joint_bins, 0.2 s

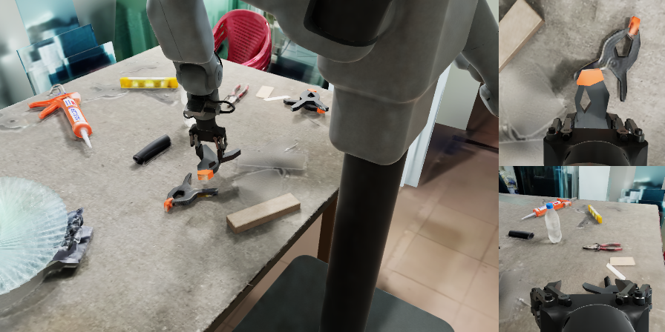R joints 83 -75 -86 116 5 -30 -78, 295 -452 225, 76 30 -58, 36 -93 -2, 89. L joints 134 81 -54 -99 73 -16 1, 411 57 71, 7 -16 -98, 93 38 0, 49. Camera -266 825 772, 48 -66 -58, -81 -58 0

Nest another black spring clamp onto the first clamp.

128 128 128 128 128 128 128 255 134 133 122 141 157 122 110 95
